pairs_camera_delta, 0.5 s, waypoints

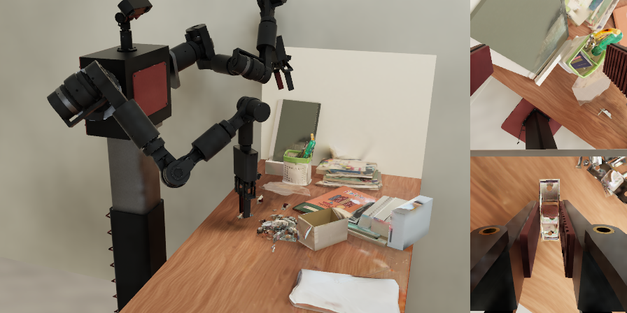R 32 181 1834, 0 94 34, 47 30 -83, 15. L 206 -268 2246, 28 93 26, 34 16 -93, 86. Camera 860, 0 -94 -34

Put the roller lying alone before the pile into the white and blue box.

R: position x=+186 y=-41 z=-54 rotation rx=+1.4 ry=+1.5 rz=-8.7 grip=-5
